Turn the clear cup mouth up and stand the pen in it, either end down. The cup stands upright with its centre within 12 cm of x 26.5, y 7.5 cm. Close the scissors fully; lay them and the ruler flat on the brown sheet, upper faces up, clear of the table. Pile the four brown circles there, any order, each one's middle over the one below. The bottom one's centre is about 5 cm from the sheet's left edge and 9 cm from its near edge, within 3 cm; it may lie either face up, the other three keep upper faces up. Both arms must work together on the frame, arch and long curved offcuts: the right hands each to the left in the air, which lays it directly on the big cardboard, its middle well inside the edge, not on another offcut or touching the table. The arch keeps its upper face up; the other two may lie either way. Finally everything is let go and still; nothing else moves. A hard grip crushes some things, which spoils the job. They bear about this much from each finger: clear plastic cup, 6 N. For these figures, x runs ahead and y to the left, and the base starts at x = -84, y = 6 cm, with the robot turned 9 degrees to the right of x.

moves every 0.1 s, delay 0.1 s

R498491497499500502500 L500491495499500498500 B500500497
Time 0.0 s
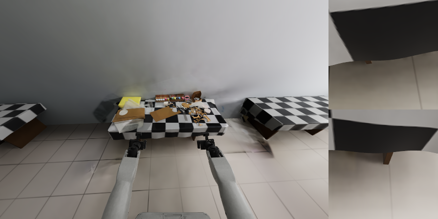C540 R587686364509562578599485500089e576656213 L445687365495563578599514495089e449655214 E500540

R499484490497500505500 L502484490498500495500
R496472486496499508500 L502472485497501492500
R497466484495500509500 L499466481496500491500
R496463483494500507500 L499465478496500493500
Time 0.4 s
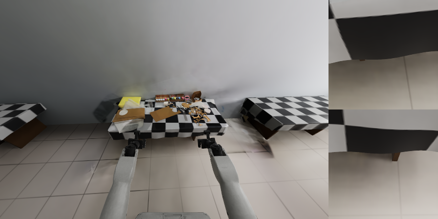C540 R585676361503567574600494502089e578655213 L445677361501566575600505495089e447655213 E500540

R497469478493500504500 L500465479496501495500
R498477488496499502500 L503478486497501497500
R504472484495499500500e614467504 L497475485496501500500e403472498
R506463479493499499500e621459510 L495468482494502500500e391463504
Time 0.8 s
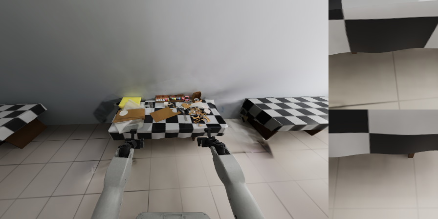C540 R581670358498569572600500503089e589653213 L445669356504568573600499495089e436653210 E500540

R500453474491498500500e624450517 L495459475493502500500e386454507
R495446470489497501500e625441523 L496449470492502500500e381445510
R495439467488497500500e620436528 L496443464490502500500e379435513
R495434463487497500500e613432531 L496438460488503499500e383429515
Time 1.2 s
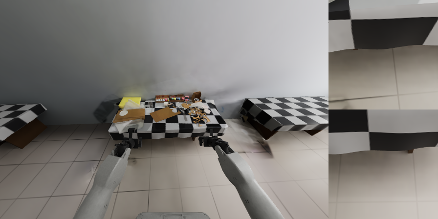C540 R581662355496571571600502503089e610647215 L444662352505570571600498495089e416646211 E500540

R495431460486497499500e605430533 L496433456487503500500e388424518
R493429457485497498500e591425530 L496429453486503501500e399416516
R495441462487497497500e579428527 L498441458487503502500e411419515
R498442463488496497500e621365549 L498440457487503502500e422426514
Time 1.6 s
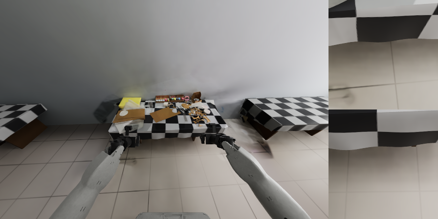C539 R580650351494575565600504505089e631637223 L444650347506574567600496495089e400636214 E500540

R499458471490498496500e613362554 L498456464489502503500e434436514
R502457468488499496500e615329565 L498456464490502503500e436433515
R508449464487501495500e610308569 L498452465490502503500e415391528
R514440460486503495500e602295567 L496448466491502503500e410363535
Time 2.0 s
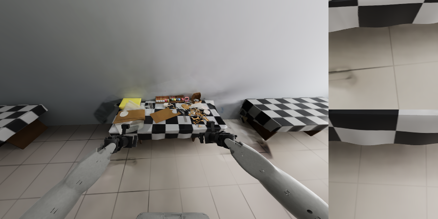C539 R571640349490576564599504511089e641620230 L443637340507579561600497492089e380618219 E500540

R521435454484505494500e594280564 L494444464490501503500e412345538
R529447453483507494500e586292555 L492454468491500503500e425361534
R538456452483509494500e580304544 L490462471492499503500e437376528
R546461452483511494500e575314534 L487469474493498503500e448391522
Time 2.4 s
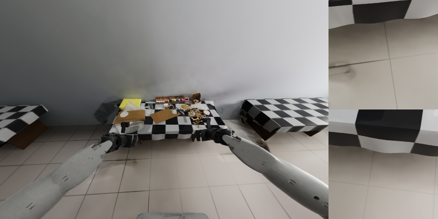C540 R564635349483576563598505520089e652610243 L447632334508581558600497491089e372602221 E500540

R555465454484513493500e571324525 L485475478494497503500e459408517
R560469455484515494500e566334517 L485481483495497503500e468425513
R564473457484516494500e561346509 L486485488496497503500e477443509
R567477459485517494500e556357503 L489488494498498502500e485462507
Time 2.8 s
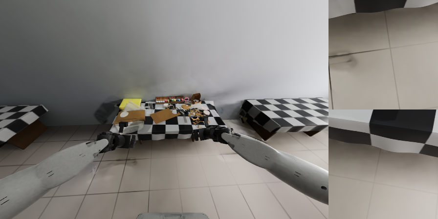C540 R560631348482577561597503524089e657599250 L445628329506585553600498492089e364584225 E500540

R568479461486518495500e552368497 L494490501e492480505
R568481463487518495500e547380493 L499495502
R567483466488518496500e543391489 L503500500
R565485469489518496500e539402486 L503502499
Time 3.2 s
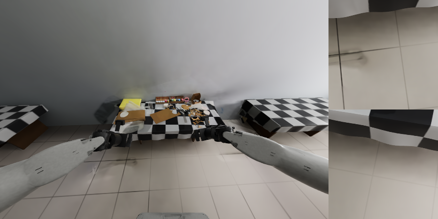C540 R562630345484580559597502523089e661588253 L442625330503584554600501494089e361575226 E500540

R559471466488516497500e535388490 L502487491498500499500
R552458463487515497500e532378490 L501472483495500500500e491468500
R548459466488515497500e528389489 L500476488
R543447462487514497500e527386485 L493464492499500502500e492458499
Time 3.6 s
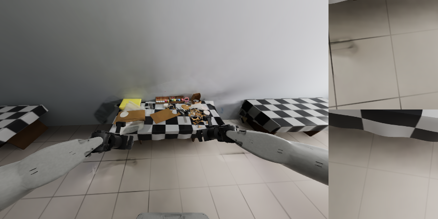C540 R565627343487582556598501522089e664576255 L444621325505586550600499493089e360569225 E500540

R543451464488514498500e524391485 L496474493
R540445462488512499500e523395481 L497472487497500501500
R538457464488513498500e520406483 L500480490497500501500e497468501
R533456461488510500500e519413480 L500473488496500500500
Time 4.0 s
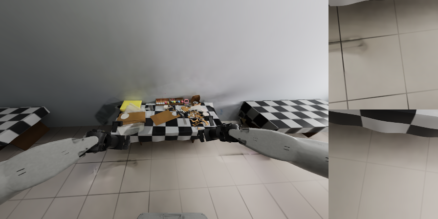C540 R565625339489584553598500519089e663569255 L439621321502588548600501493089e356565225 E500540

R529467465489509500500e516425483 L500479492
R526475469490510498500e513434486 L500484500
R521466467490507500500e512432485 L496480495499500502500e498466499
R518468471491508498500e509436488 L500483492e499464500
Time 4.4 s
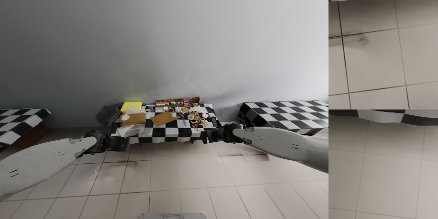C540 R570627333491587548599500517089e668562253 L440623317501589545600502493089e358563222 E500540

R513460472492505501500e508439487 L500469486496500500500e498454497
R510470478493504500500e505449492 L499469494e498459498
R506481483494505498500e502460497 L498479497e499466498
R502488492498504498500 L499489500
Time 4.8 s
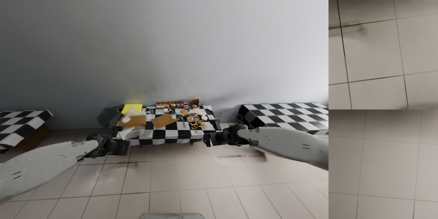C540 R572628327494590543599501512089e667558251 L439626315502590543600502492089e355563223 E500540

R499490498 L501495499
R498496496e500499499 L503497499e500498500
R499499497e501504498 L503498499e499503500
R499499497e502507497 L502502499e499506500
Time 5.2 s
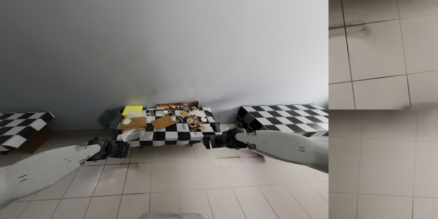C540 R569636329496590544600500509089e662561253 L435633319502590544600502491089e351568227 E500540

R498498497e503511495 L502507496e499509500
Re504515493 L503504496e498509500
Re504516493 L502500499e498509500
R500502499e504516493 Le497508501
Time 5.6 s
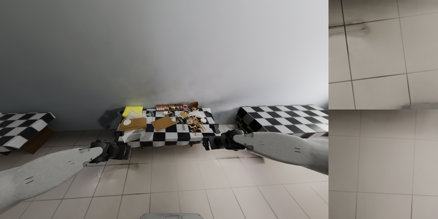C540 R570635326496590543599500510089e665560252 L437635313501591542600502493089e355567220 E500540

Re504516493 Le498509501
Re504516493 L502501499e498509501
Re504515493 L501499501e497508501
Re504515493 Le497508501
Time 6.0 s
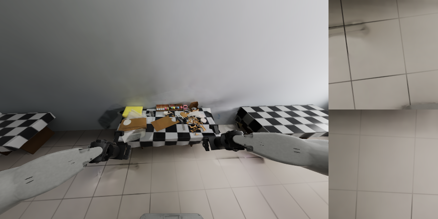C540 R570636325496590543599500510089e665560252 L437636312502591542600502493089e355567220 E500540

Re504515493 Le497508501
L500498501 B505500500
B510500500
B515500500
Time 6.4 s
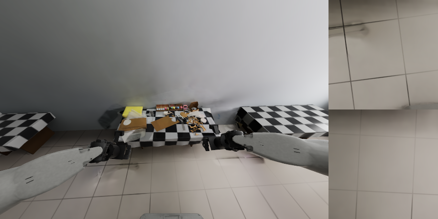C540 R570636326496590543599500510089e665560253 L437635313502591542600502493089e355567221 E500540

B518500500
B519500500
B520500500
B520500500
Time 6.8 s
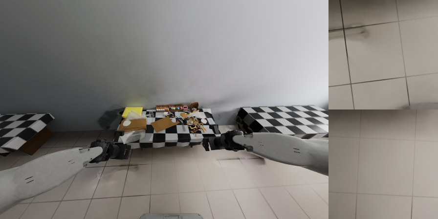C540 R573634327495590543599500511089e669558255 L441634313501591542600501494089e360565220 E500540

B520500500
B520500500
B520500500
B520499500
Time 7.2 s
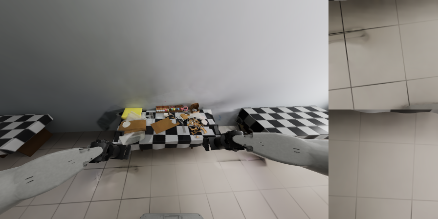C540 R572637333496590543599500510089e667561259 L439637321502591542600501493089e357569229 E500540

B520499500
B520499500
B520499500
B520499500
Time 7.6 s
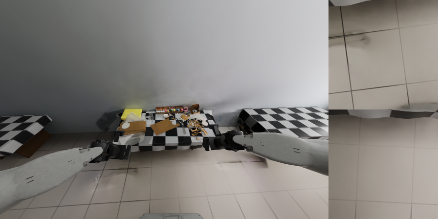C540 R574640325496590543600500510089e669564251 L442640313502591542600501492089e358572222 E500540

B520499500
B520499500
B520499500
B520499500
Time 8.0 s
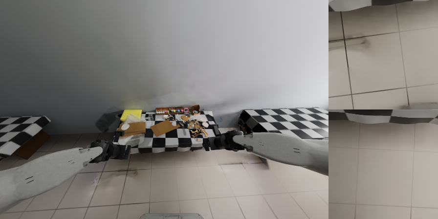C540 R573634329496590543599500510089e667558256 L440634317502591542600501493089e357566225 E500540

B520499500
B520499500
B520499500
B520499500
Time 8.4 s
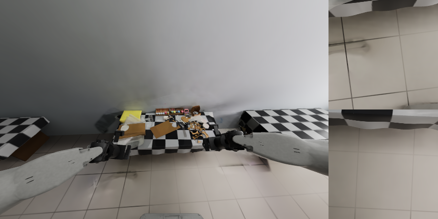C540 R569636324496590543600500510089e663560250 L436635311502591542600501492089e353567220 E500540

B520499500
B520499500
B520499500
B520499500
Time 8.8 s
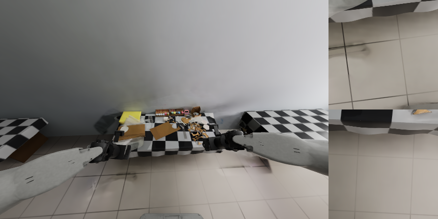C540 R570637326496590543600500509089e664561251 L437637315502591542600501491089e353569224 E500540

B519499500
B519499500
B519499500
B520499500
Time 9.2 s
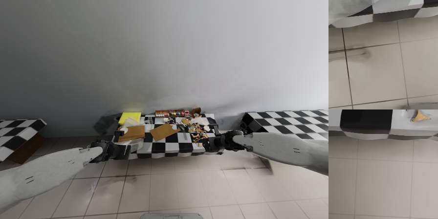C539 R573631326495590543599500511089e668555253 L440631313502591542600501493089e358563221 E500540

B520499500
B520499500
B520499500
B520499500
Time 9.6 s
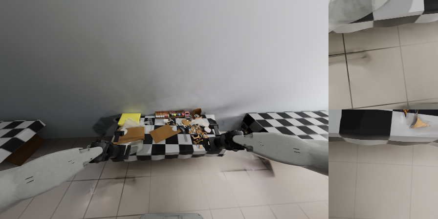C540 R571635325496590543600500509089e666559251 L439635314502591542600501492089e355567223 E500540

B520499500
B520499500
B520499500
B520499500
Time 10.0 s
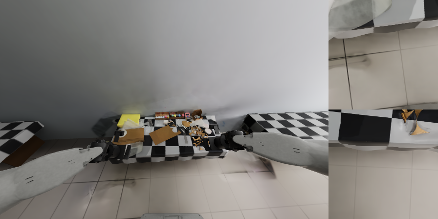C541 R573637327495590543599500510089e668561253 L440636314502591542600501493089e358568222 E500540

B520499500
B520499500
B520499500
B520499500
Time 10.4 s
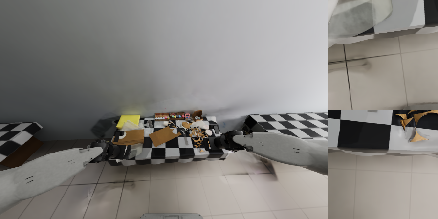C539 R569636331496590543600500510089e663560257 L436636319502591542600501493089e353567227 E500540

B520499500
B520499500
B520499500
B520499500
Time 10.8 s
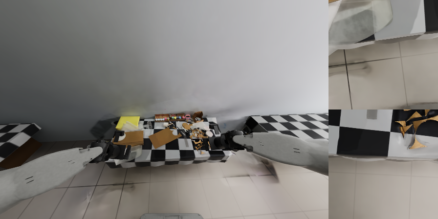C540 R570639330496590543599500510089e664563257 L437638318502591542600501493089e354570226 E500540

B520499500
B519499500
B519499500
B519499500
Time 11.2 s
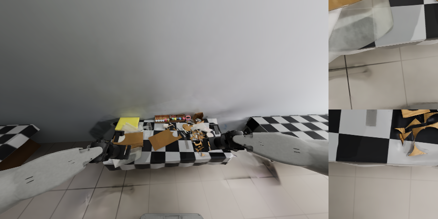C540 R574636326496590543600500509089e668560251 L441636314502591542600501492089e358568223 E500540

B520499500
B520499500
B520499500
B520499500
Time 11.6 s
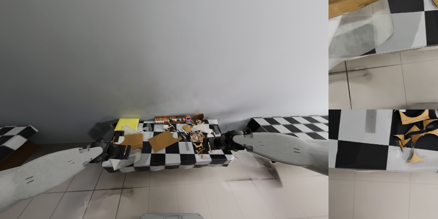C541 R571636327495590543599500511089e667560254 L439635314502591542600501493089e357567221 E500540

B520499500
B520499500
B520499500
B520499500
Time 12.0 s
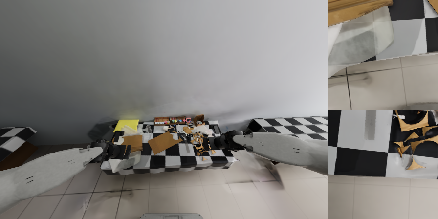C541 R570638324496590543600500510089e664562250 L437637312502591542600501492089e354569220 E500540

B520499500
B520499500
B520499500
B520498500
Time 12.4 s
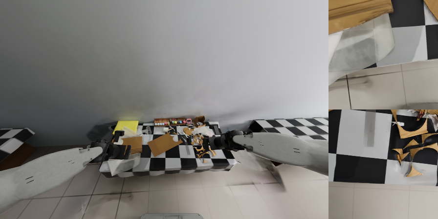C540 R573636327496590543600500510089e668560253 L441635316502591542600501492089e358567224 E500540

B520498500
B520499500
B520499500
B520499500
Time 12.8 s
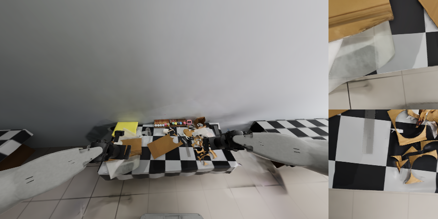C539 R574634328496590543599500510089e668558254 L441633315502591542600501493089e358565224 E500540

B520499500
B520499500
B520499500
B520499500
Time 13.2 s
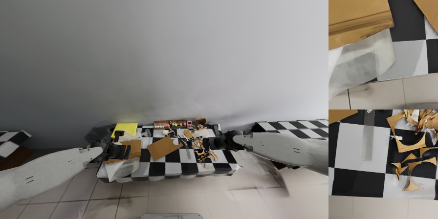C540 R571637327496590543600500508089e665561252 L438637317503591542600501491089e354568227 E500540

B520499500
B520499500
B520499500
B519499500
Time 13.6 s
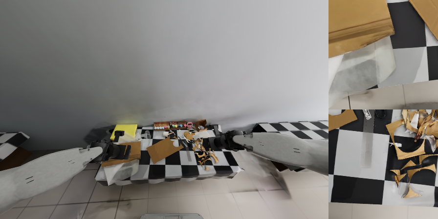C539 R572636327496590543600500509089e666560253 L439635316502591542600501492089e355567225 E500540

B519499500
B519499500
B520499500
B520499500
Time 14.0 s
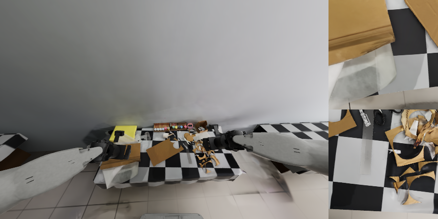C540 R571637329496590543600500510089e665561255 L438636317502591542600501492089e355568226 E500540

B520499500
B520499500
B520499500
B520499500
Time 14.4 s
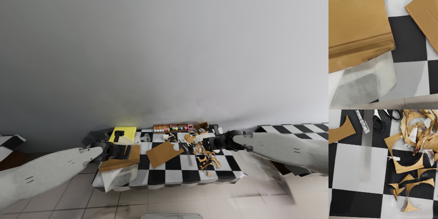C541 R570638329495590543599500511089e665562256 L438638316502591542600501493089e355569223 E500540

B520499500
B520499500
B520499500
B520499500
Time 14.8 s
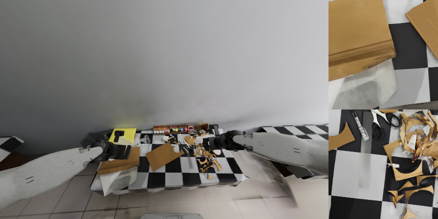C540 R569636328496590543600500509089e662560253 L436635318502591542600501491089e352567227 E500540

B520499500
B520499500
B520499500
B520499500
